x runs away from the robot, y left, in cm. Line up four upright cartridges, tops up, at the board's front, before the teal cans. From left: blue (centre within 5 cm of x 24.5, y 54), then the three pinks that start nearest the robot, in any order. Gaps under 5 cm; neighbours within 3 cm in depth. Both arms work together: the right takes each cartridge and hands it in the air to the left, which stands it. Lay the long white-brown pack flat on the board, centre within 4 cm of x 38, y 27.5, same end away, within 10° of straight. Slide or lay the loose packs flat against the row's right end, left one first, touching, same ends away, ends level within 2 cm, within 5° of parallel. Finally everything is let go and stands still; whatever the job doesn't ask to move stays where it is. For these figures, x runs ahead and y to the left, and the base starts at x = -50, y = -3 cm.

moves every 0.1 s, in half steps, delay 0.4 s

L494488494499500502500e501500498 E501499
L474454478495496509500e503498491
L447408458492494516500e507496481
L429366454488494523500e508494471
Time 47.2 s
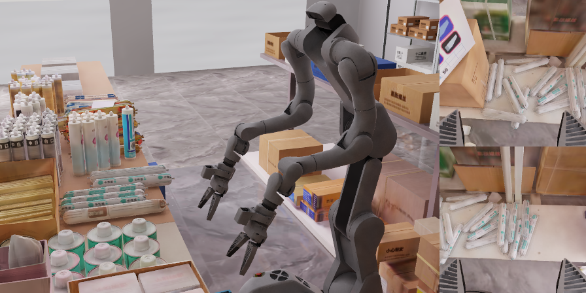C520 R482771777456588484468501595119e593662804 L514767666453586482465501594119e630662695 E500539

L420332455486494527500e510492465
L423306471488496530500e511490462
L431290491489500532500e513488458
L445288512489504532500e515486457
L463302532488506528500e514486460
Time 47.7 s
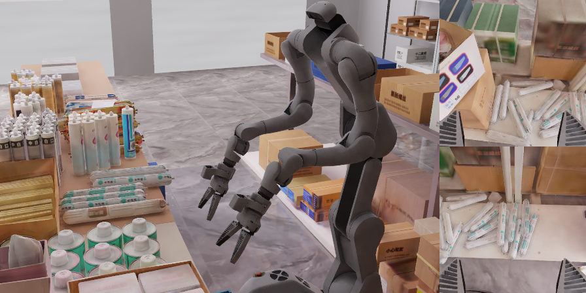C520 R482771777456588484468501595119e593662804 L501742657441576473460502592119e631661690 E500539

L479324548489510524500e511486463
L490352552493510521500e509488469
L501390547495508515500e508490477
L503436533497506508500e503494484
L503476516e503496492
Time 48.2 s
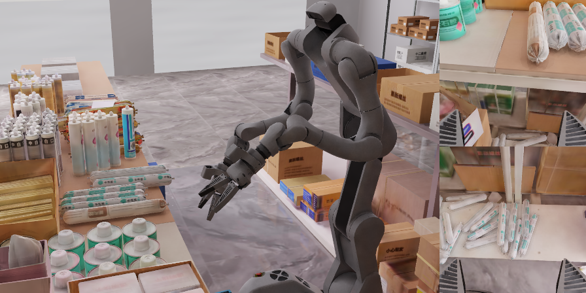C520 R482771777456588484468501595119e593662804 L488692661423556469462500593119e633658681 E500539

L501492504
L501496503
hold
hold
R490488503499500502500e501500504
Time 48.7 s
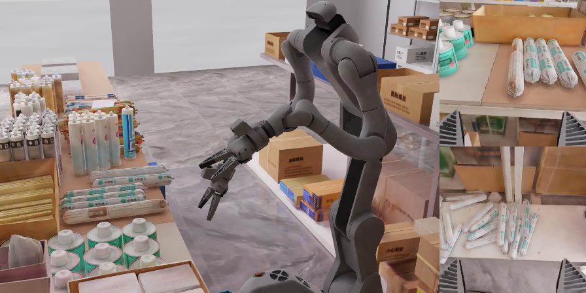C520 R482771777456588484468501595119e593662804 L488677667419550471466499594119e634656677 E500539

R464456513497504509500e499502515
R430412524492506516500e499502527
R409374536490506522500e496502541
R401336533488504528500e497502552
R403302528488500534500e498500559
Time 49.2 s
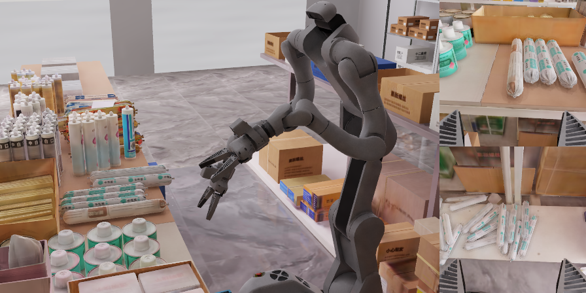C520 R478767777453587483469502595119e593662806 L488677668418550471466499594119e634656677 E500539

R416280515489494537500e497496563
R441270498491490537500e495494562
R468274482492486535500e496492560
R494296468495482532500e495490556
R513330464497482527500e496490547
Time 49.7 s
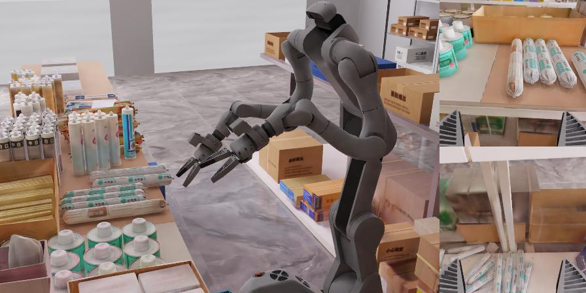C520 R453721782431568475470505595119e591662817 L488677668418550471466499594119e634656677 E500539

R522376467500484519500e498492537
R520430479500490511500e498494523
R516478491e502496511
R511504500
R506508502
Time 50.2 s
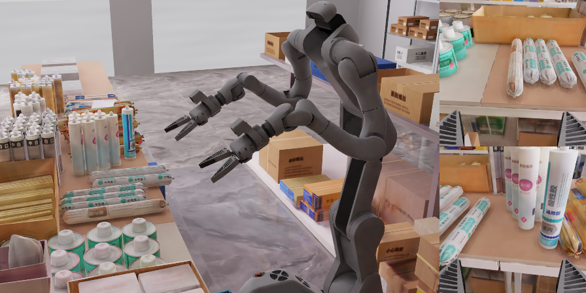C520 R449671775419545461457501590119e590660828 L488677668418550471466499594119e634656677 E500539

R504504501
R504504501
R504504501
R504504501
R504504501
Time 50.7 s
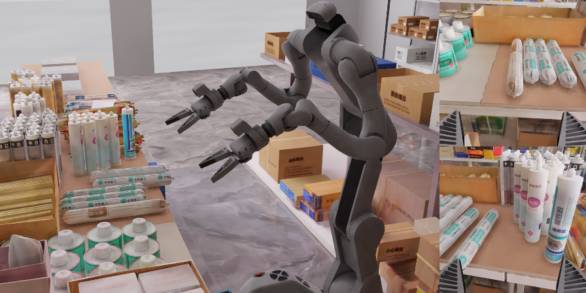C520 R450668773420544460455500589119e590660831 L488677668418550471466499594119e634656677 E500539

R503504503
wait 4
B504503499
B508506498
B511508498
B515511497
B516512496
B517512496
B517513496
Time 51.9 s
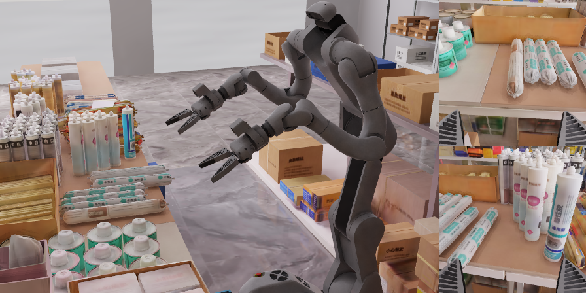C520 R450669773420544460455500589119e589660830 L487677667418550471466499594119e633656676 E500539

B517513496
B517513496
B517513496
B517513496
B517513496
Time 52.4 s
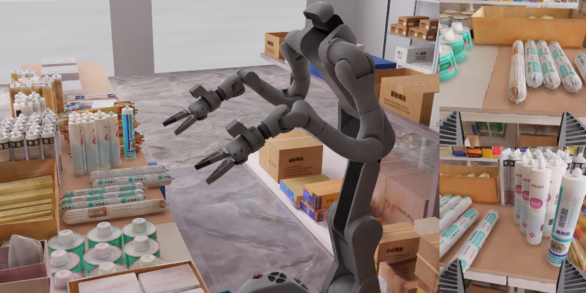C520 R447669770419544461456500590119e587660826 L483677663418550472467499594119e630656672 E500539

B518512496
B518512496
B518512497
B517513496
B517513496
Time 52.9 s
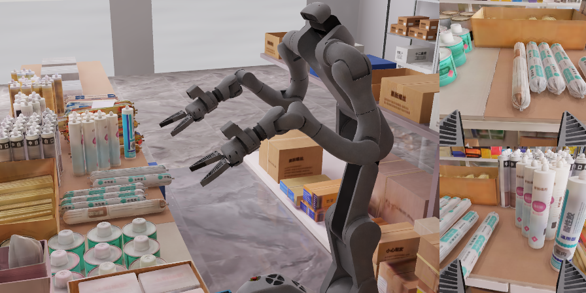C520 R444669766419544461457500590119e584660821 L479677660418550472468499595119e625656666 E500539

B517513496
B517513496
B517513496
B517513496
B514510497
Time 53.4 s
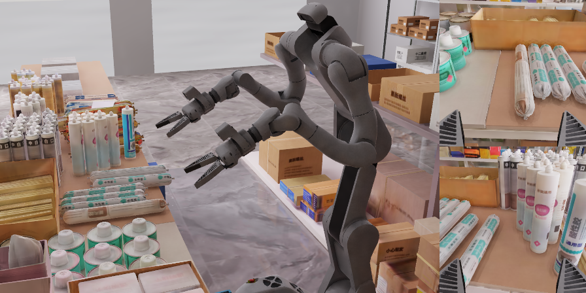C520 R440669763419544462458500591119e581660816 L474677656418550473469499595119e621656661 E500539

B510507498
B506504499
hold
hold
hold
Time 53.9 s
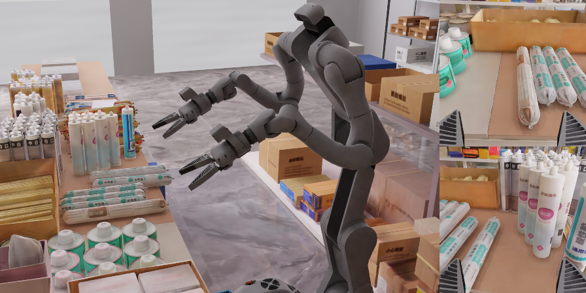C520 R437669760418544463458500591119e578660812 L470677652417550474469499595119e617656657 E500539

hold
L494502498e495500496
L476512495e479502493
L452522491501500498500e454504492
L429528486503500497500e430506489
L411528483504500495500e410502487
L396528484504502495500e395496486
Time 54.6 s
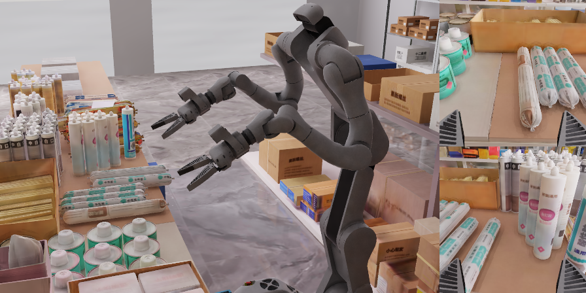C520 R436669759418544463458500591119e577660812 L468678652418550474469499595119e613656656 E500539

L385520487504502495500e386488483
L382512482502502494500e381478484
L381500484501502496500e381468484
L388492484501502496500e387460486
L397484482499500496500e395454486
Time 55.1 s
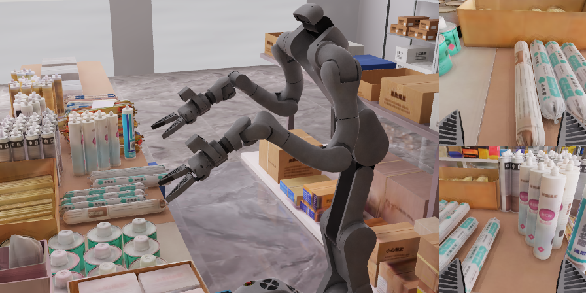C520 R436669759418544463458500591119e577660812 L444688648421557476470498595119e591654652 E500539

L409478484499500496500e407452488
L424476487e425456491
L444478493500502500500e445464494
L466484496e467476498
L484488497e483488501
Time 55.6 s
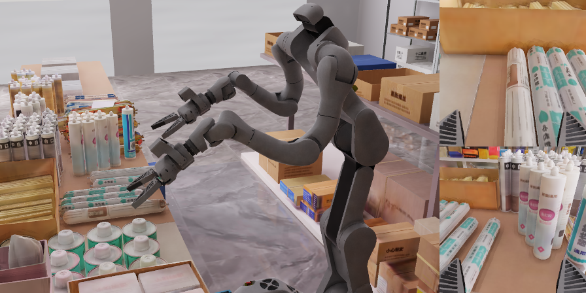C520 R436669760418544463458500591119e577660812 L422689644424561477471499596119e569648649 E500539

L496494501
L497498501
hold
hold
hold
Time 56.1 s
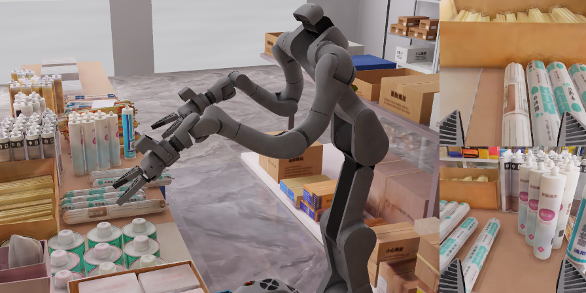C520 R436669760418544463458500591119e577660811 L415686643424561478472499596119e560642648 E500539

R494504498501502498500e494504492
R478520495497510495500e484508472
R459540485492516491500e470514447
R446556464491520489500e457516424
R439562439492522485500e444514403
R439558412495520484500e434506389
R449544382497516484500e429496384
R460522358502510488500e432484382
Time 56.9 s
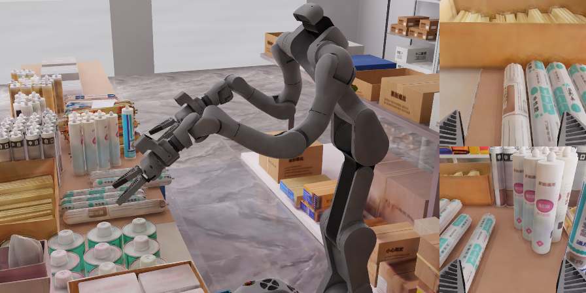C520 R430678756418548469467505594119e572661801 L415685644424561478472499596119e560642648 E500539

R472498347507504492500e436474390
R480476356509500497500e441468400
R487460374510498501500e453466416
R492458405511498504500e463468436
R492466443508498502500e475478461
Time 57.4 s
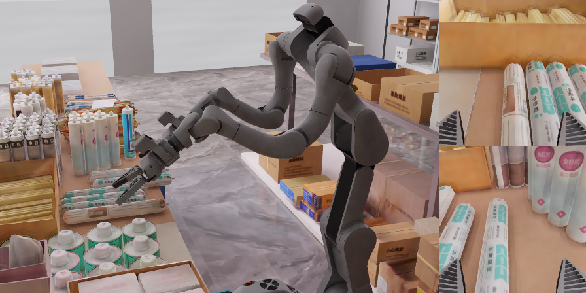C520 R421691728422560480480507598119e558660777 L415685644424561478472499596119e560642648 E500539

R494478477e487488481
R497488491
R499494496
R499494497
R499492497
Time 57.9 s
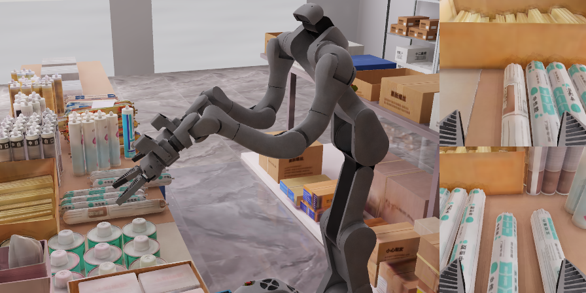C520 R420685708423561483479500598119e550655763 L415685644424561478472499596119e560642648 E500539

R499494497
R499494497
R498496499
hold
hold
hold
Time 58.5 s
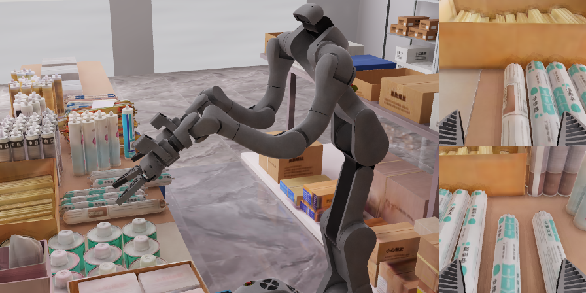C520 R420684707423561483478500598119e549655762 L415685644424561478472499596119e560642648 E500539

R499502502500500500460 L496512499499500497460
R497506501500500500460 L492522498499500497460
R496508499500500500468 L489524496500500500460
R494508498499500502492 L489524495500500500482
R492504498 L490526491500500500492
R492504500 L488526492
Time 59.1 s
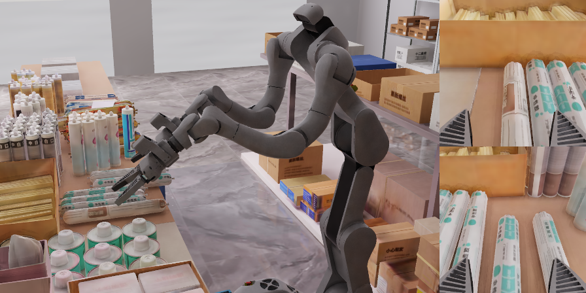C520 R419685707423561483478499598075e549655762 L414688644424562478472500596075e559642648 E500539

R494506498 L490526493
R494504498 L490522493
R496500499 L494514494
R492506498 L499504489
R490512497 L504500489
